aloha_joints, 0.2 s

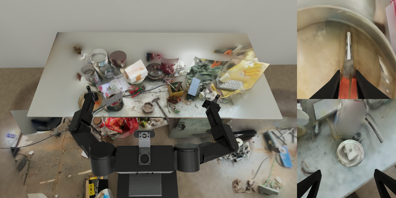R joints -24 54 31 -76 -66 -39 53, 449 -538 73, 35 -23 -91, -56 -83 -1, 84. L joints 46 -38 -48 46 64 20 -53, 563 461 30, 33 12 -94, 35 -94 0, 24. Camera -106 -18 1293, 47 0 -88, -2 -100 0
[0.802, -0.668, -0.844, 0.811, 1.125, 0.348, -0.925, 0.24, -0.424, 0.936, 0.536, -1.326, -1.159, -0.685, 0.930, 0.84]

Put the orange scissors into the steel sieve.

[0.796, -0.666, -0.848, 0.805, 1.124, 0.345, -0.927, 0.00, -0.423, 0.931, 0.539, -1.312, -1.156, -0.683, 0.921, 0.85]
